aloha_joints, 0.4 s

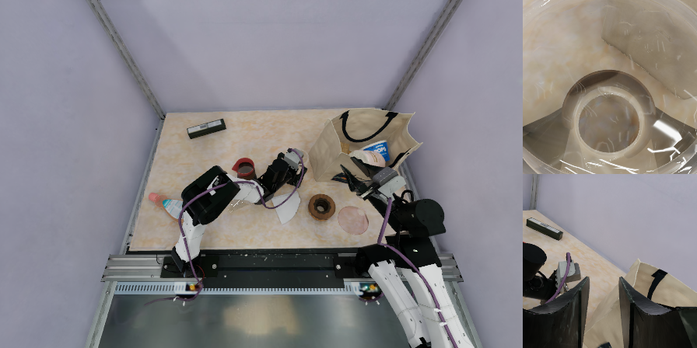R joints 12 19 31 3 -24 -17, 217 -197 339, 78 58 23, 48 -79 37, 30. L joints -49 121 62 41 -9 -3, 381 -93 45, 72 -61 -32, -64 -77 2, 76. Camera -106 20 854, 50 3 -87, 1 -100 -3
[-0.860, 2.112, 1.077, 0.711, -0.148, -0.053, 0.87, 0.215, 0.323, 0.537, 0.059, -0.415, -0.291, 0.34]

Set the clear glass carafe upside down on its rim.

[-0.862, 2.144, 1.055, 0.820, -0.155, -0.035, 0.40, 0.210, 0.334, 0.533, 0.038, -0.417, -0.289, 0.35]
